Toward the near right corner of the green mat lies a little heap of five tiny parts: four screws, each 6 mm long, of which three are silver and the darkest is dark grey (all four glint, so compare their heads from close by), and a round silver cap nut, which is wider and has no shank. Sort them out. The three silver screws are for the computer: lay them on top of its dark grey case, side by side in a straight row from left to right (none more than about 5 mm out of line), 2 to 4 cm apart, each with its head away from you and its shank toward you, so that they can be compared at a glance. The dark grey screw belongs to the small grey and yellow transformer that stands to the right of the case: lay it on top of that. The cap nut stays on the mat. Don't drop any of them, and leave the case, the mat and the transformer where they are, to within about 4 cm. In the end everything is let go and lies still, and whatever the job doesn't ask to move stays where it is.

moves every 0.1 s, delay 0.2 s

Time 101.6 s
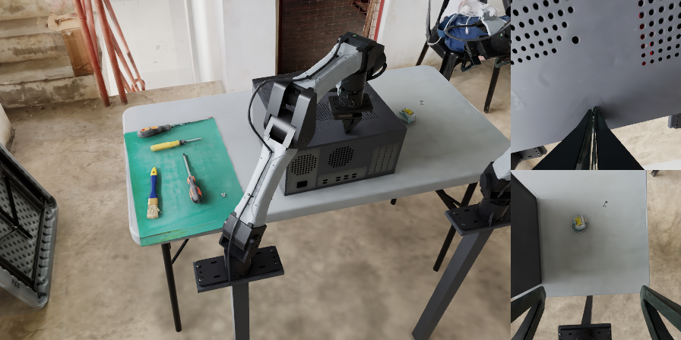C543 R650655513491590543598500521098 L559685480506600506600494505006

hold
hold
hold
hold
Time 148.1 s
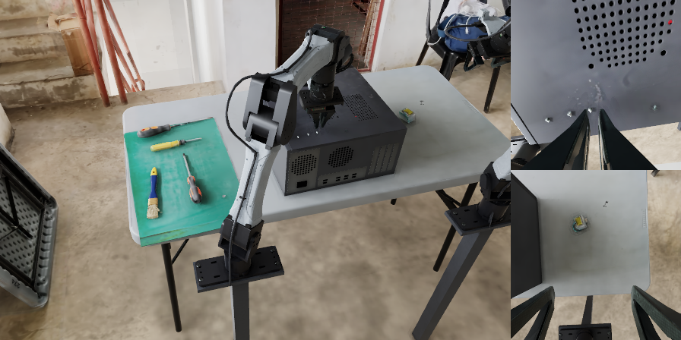C543 R649655513490590542598501521069 L539680481503600505599496514013

R468505487496499504466 L470481489505501498500
R469506486495500504486 L469486488504501499500
R468507485494500504500 L467494486
R463510483493499503500 L462496484501502502500
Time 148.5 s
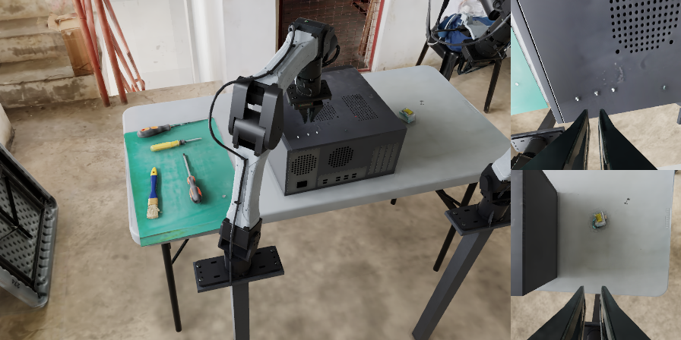C543 R637657509483591538596506528017 L530672476506599511599492514013

R475509487494500502500 L472496490
R475510488493501501500 L473496488502503501500
R472511488492501500500 L471498488502503502500
R463513485491499500500 L464499485503502502500
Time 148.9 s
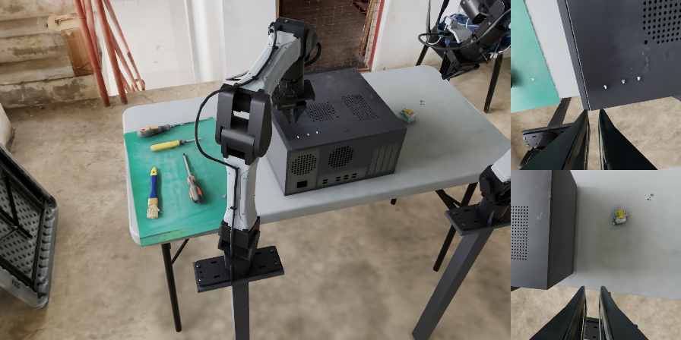C543 R625658505477591534594511532016 L520669472506599513599492515013

R474510489493500500500 L474498490503502501500
R476507490495502499500 L480498493503502501500
R472506490495501499500 L484500496502503502500
R463507487494499499500 L482503495501502502500
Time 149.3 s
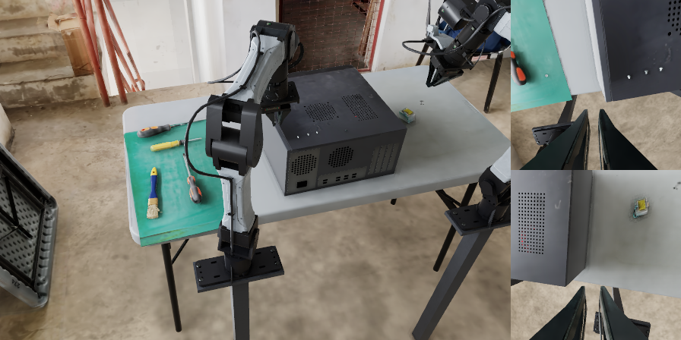C543 R615662501476593526593514535016 L510667467506599516599492515013

R473505492495500499500 L486503496
R475504492496501498500 L491502498
R472503490496501498500 L496503501
R462505486496499497500 L498505502
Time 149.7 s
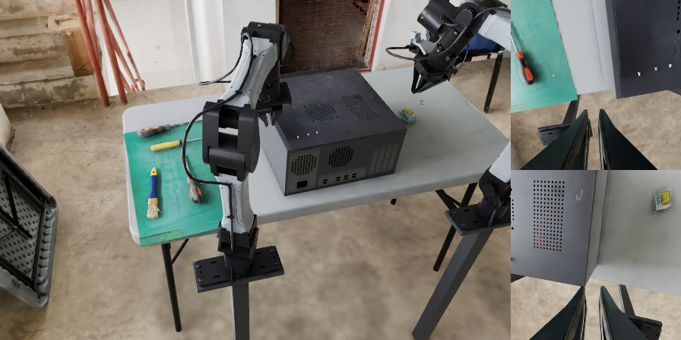C543 R604664497476595520592516537016 L506666465505598518599492514013

R473505490496500497500 L498505502
R475506492497501497500 L498505502
R474505491497501496500 L498504502
R465505488497499496500 L499503503
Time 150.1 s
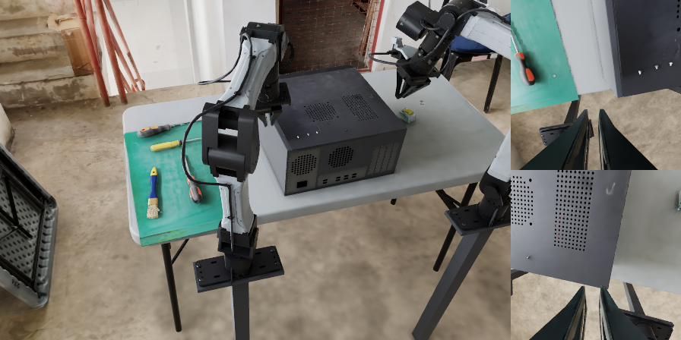C543 R593666493476596515590516540016 L505666465505598518599492513013

R474506490497499496500 L500501503
R476509491497500495500 L500501502
R475509490497500494500 L500501502
R466509487497499494500 L500500502
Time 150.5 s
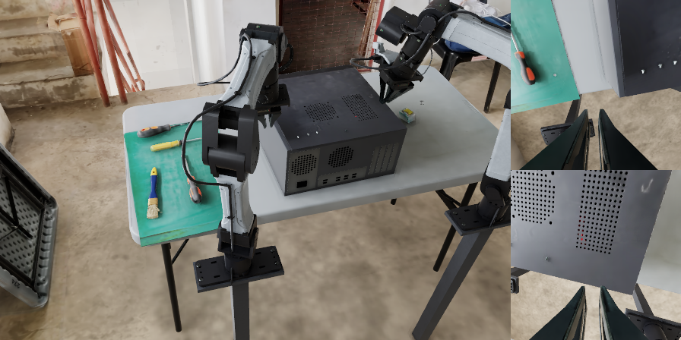C543 R582668489478597511589516542016 L505667464505598517599493513013

R475509489498499495500
R478514490498499494500
R481514491499500494500
R476514491499499495500
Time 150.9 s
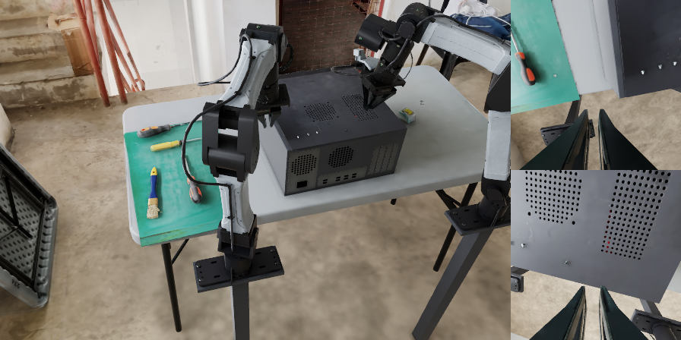C543 R572670486480598507589515544016 L505667465505598517599493513013

R480515491499499495500
R486514494499500495500
R490512496500500495500
R491510497500500495500
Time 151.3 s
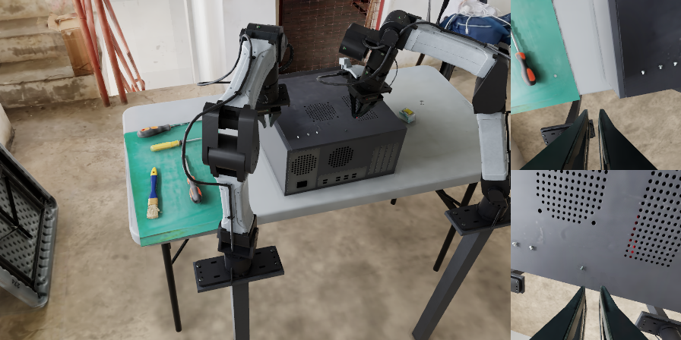C543 R564674483483598505588513546016 L505667465505598517599493513013

R493510497500499495500
R495510497500500495500
R497510497500500495500
R497509497500500495500
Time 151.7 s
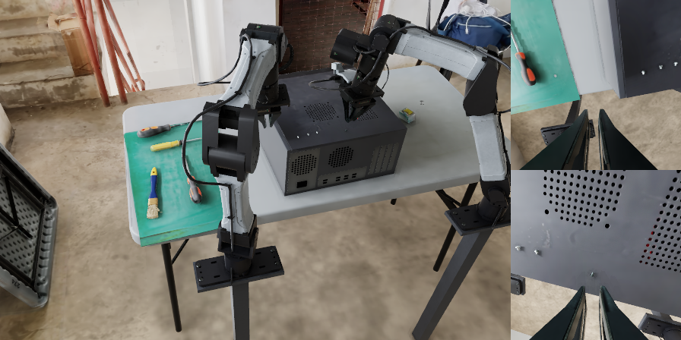C543 R560677482484599504588512547016 L505667465505598517599493513013

R497509498500500496500
R498509498501500496500
R500507499501500496500
R500506499501500496500
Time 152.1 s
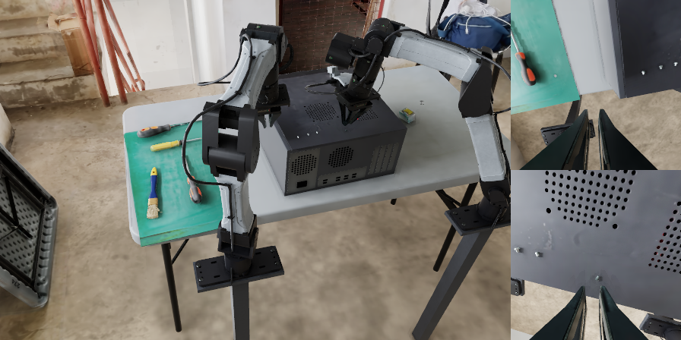C543 R558679481486599503588511547016 L505667465505598517599493513013

R501506500501500497500
R501505501501501497500
R501505500501501497500
R501505500501500497500
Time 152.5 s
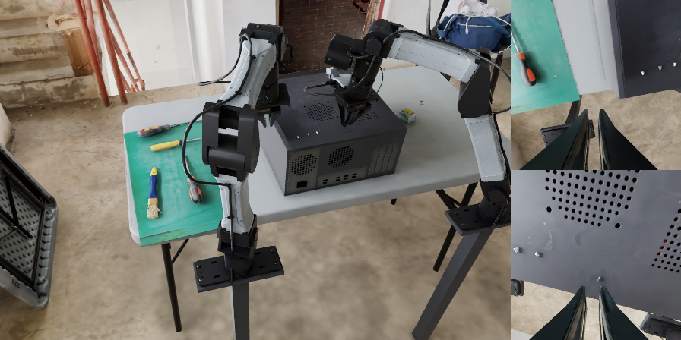C543 R558679481486599503588511547016 L505667465505598517599493513013

R501505500501500497500
R502504500
R502501501
hold
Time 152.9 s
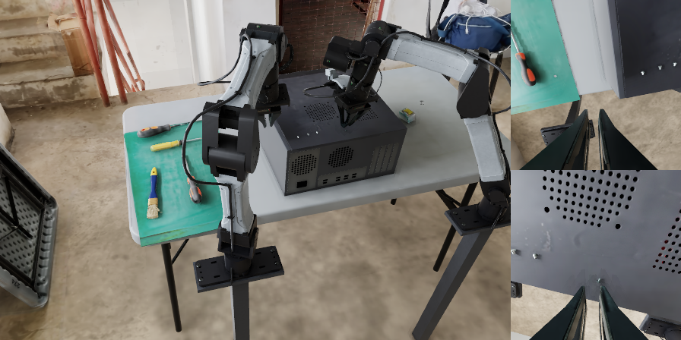C543 R558680481487599504588509547016 L505667465505598517599493513013

hold
hold
hold
hold
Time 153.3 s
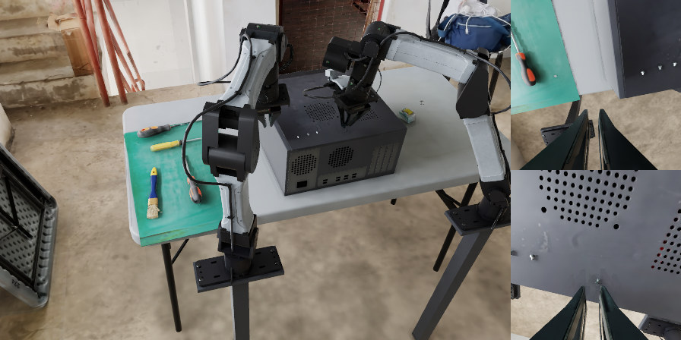C543 R558680481488599505588508547016 L505667465505598517599493513013

R501504501499500499500
R502508501498500497500
R502509502498500497500
R503510502498500497500
R503509502498500497500
R503507501
